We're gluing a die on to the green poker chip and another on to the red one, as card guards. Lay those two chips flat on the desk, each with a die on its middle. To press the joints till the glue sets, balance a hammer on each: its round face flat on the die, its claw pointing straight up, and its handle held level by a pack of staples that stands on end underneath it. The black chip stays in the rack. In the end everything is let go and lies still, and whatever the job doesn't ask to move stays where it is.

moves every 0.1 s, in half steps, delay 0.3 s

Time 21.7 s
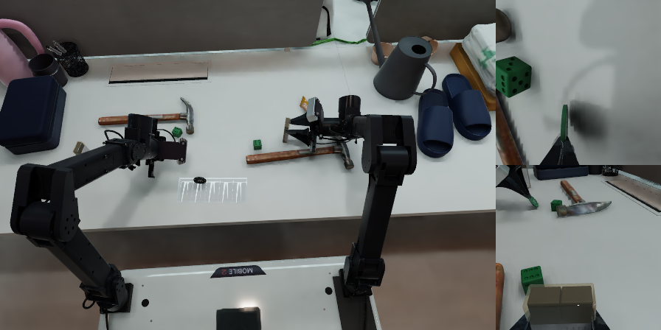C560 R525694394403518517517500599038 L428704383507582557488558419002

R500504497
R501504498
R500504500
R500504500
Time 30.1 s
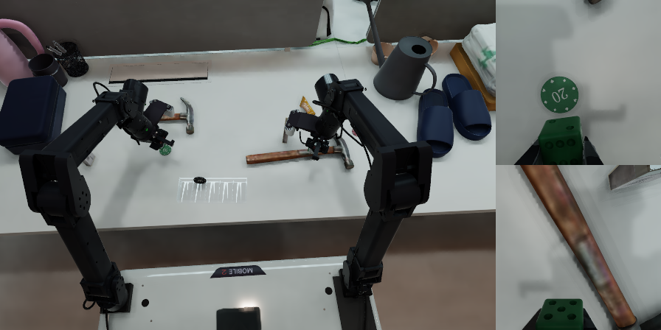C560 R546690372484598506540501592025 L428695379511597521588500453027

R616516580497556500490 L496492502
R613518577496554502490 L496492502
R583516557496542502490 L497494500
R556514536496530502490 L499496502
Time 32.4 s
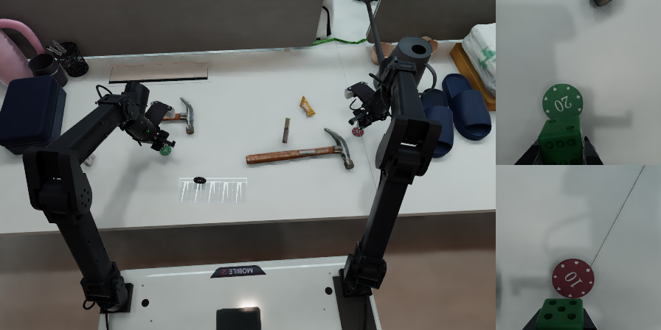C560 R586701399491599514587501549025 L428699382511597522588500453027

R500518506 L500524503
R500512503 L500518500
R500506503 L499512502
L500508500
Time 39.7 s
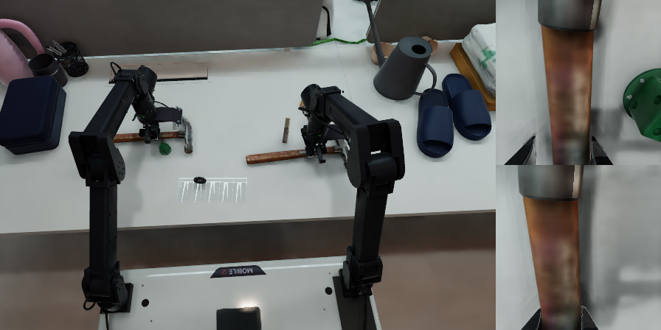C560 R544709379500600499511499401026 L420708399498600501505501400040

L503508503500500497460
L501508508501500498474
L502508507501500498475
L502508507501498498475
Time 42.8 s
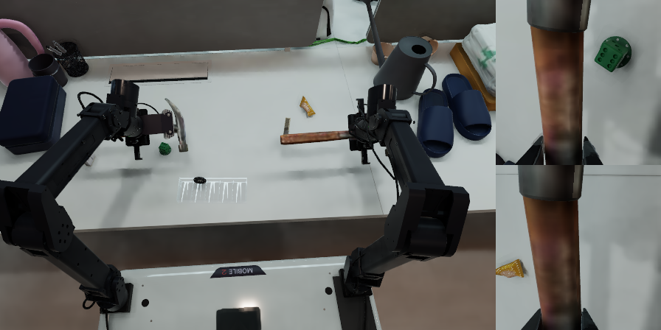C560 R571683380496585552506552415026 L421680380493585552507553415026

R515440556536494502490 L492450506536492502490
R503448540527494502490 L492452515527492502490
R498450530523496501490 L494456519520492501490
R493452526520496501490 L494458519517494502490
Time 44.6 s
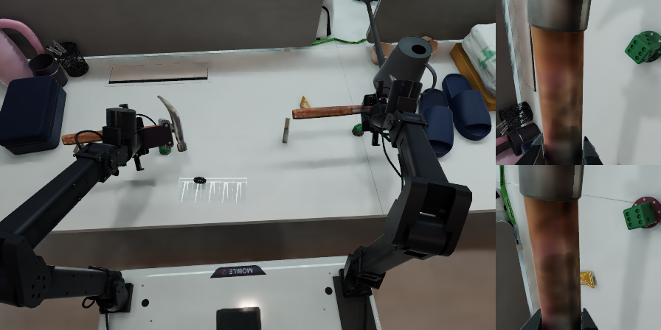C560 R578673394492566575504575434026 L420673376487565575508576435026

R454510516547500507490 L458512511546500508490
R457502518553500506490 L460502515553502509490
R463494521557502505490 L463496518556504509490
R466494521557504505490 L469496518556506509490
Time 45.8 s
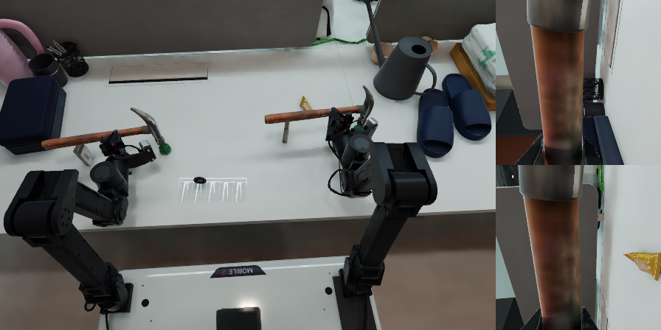C560 R559680399486504599498600496026 L401681380479503598499600497026

R508514497 L510512495503506503490
R507512495503504500490 L510510495504506501490
R507506495 L510504495503506500490
R507502495 L510502495502506501490
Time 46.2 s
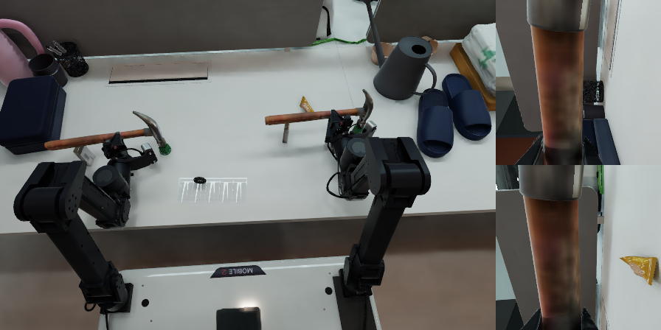C560 R559684399487502599498600498026 L401685380480501598498600498026

R505500497503504500540 L510500495502506501540
R505500497503504500540 L510500495502506501540
R505502497503504500538 L510504495500506500538
R504522495493504499518 L510522495492506501517
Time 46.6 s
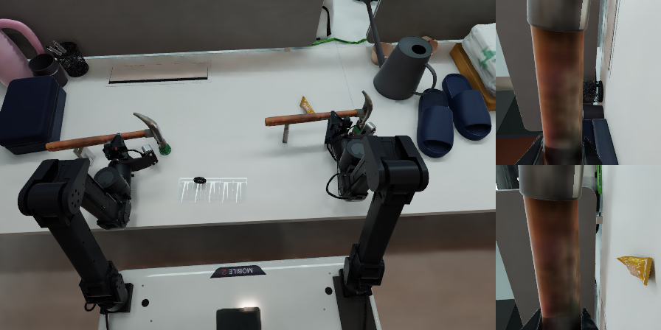C560 R559684399487501599498600498031 L401685380480500598498600500032

R504534495487504499505 L507534495486504501500
R505536497487504499500 L504532495487502499500
R504528498490502499500 L503524497492502501500
R501518498493502499500 L501514498
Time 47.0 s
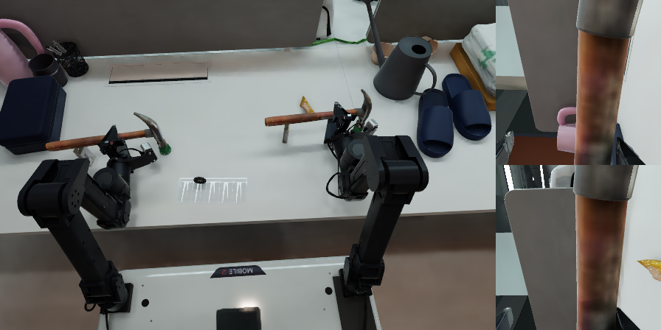C560 R559680399488495599498600505069 L402682380482494598498600505069

R498508499 L500508500
R500504500
hold
hold
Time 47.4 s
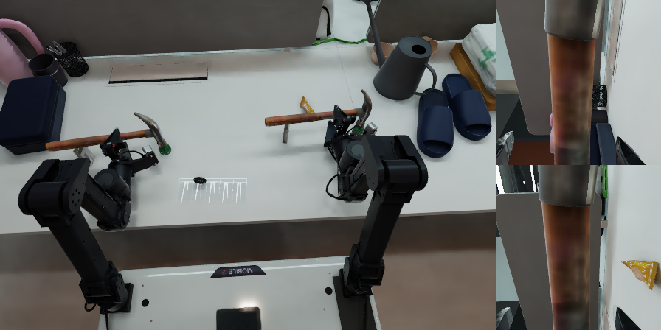C560 R560684399490500599498600500069 L402685380483498599498600501069

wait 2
R502500483497500500500 L504502483496500499500
R503504466492500501500 L506504466490500499500
R515496455483500498500 L517494456483498496500
R527490454476498497500 L528486456477498496500
R552476453457498494500 L554476454460498491500
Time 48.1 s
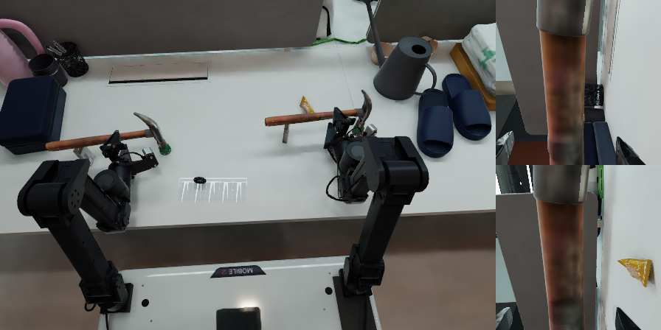C560 R560684397490502599498600498069 L402686378483501599498600499069

R569474449439498494500 L572474451441498488500
R562484453440498496500 L565486456440498490500
R544508456446496498500 L545508457444496494500
R517522472466496502500 L519518472464494498500
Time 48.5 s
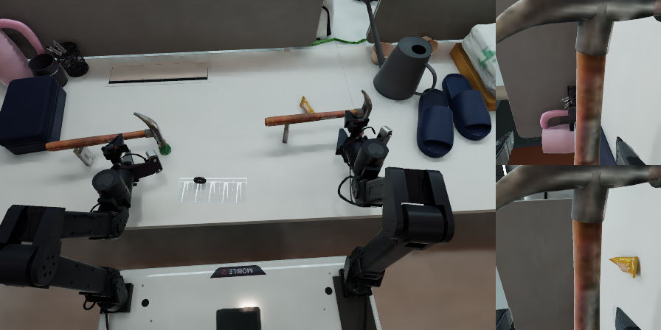C560 R568677388491517598501598483069 L411678370484516598501599484069

R502514486486496501500 L503508487486496498500
R495508496 L495504496
R496500499 L497496500
R497500500 L500494500
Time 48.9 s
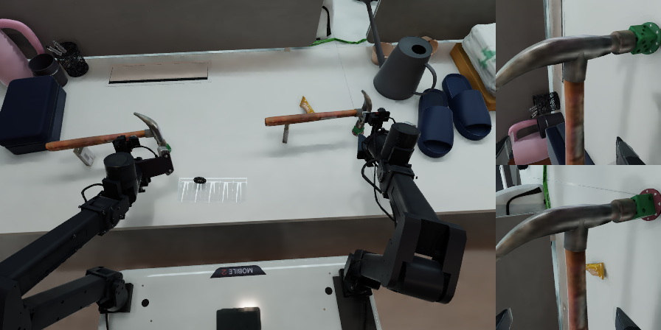C560 R576675382492542590502591458069 L420677364486542590504591458069

L500496500
L499496502
L499496502
hold
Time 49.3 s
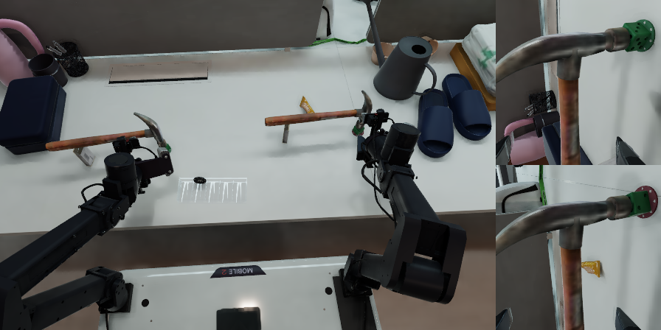C560 R576676382491543590503590457069 L419677364485543589504590457069

hold
hold
hold
hold
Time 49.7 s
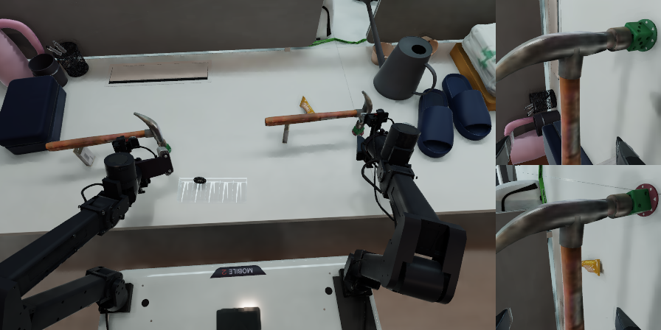C560 R576676382491543590503590457069 L419677364485542589505590458069

hold
hold
hold
hold
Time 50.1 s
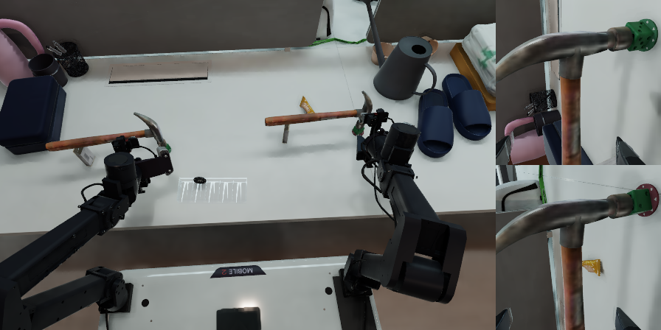C560 R576676382491543590503590457069 L419677364485542589505591458069

hold
hold
hold
hold
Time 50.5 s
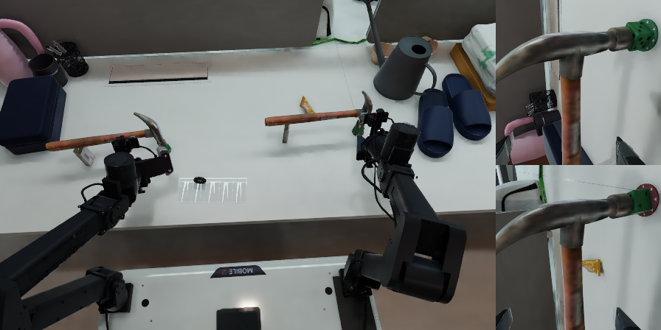C560 R576676382491543590503590457069 L419677364485542589505591458069

hold
hold
hold
hold
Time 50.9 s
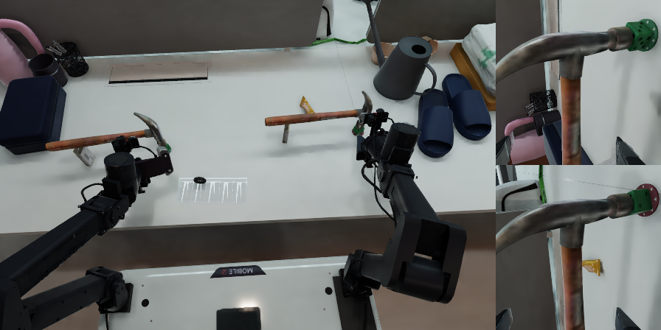C560 R576676382491543590503590457069 L419677364485542589505591458069

done
